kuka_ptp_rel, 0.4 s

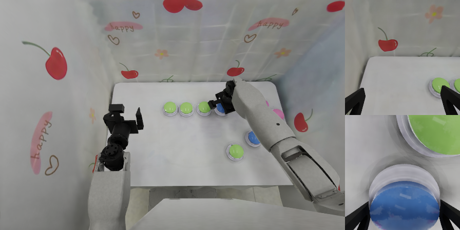R joints -22 -19 31 60 63 4 73, 584 -217 32, -1 0 -100, 94 34 -1, 79. L joints -31 3 3 -125 4 27 0, 441 244 295, 92 0 -39, 1 -100 1, 89. Torso joints -130. Base. Head 0 66. Camera 160 59 901, 40 1 -92, 0 -100 -1

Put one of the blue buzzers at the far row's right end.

R: PTP_REL {A1 -0.05, A2 0.02, A3 0.00, A4 -0.29, A5 0.11, A6 0.05, A7 -0.48}
R: GRIP(89.4)
L: GRIP(89.0)
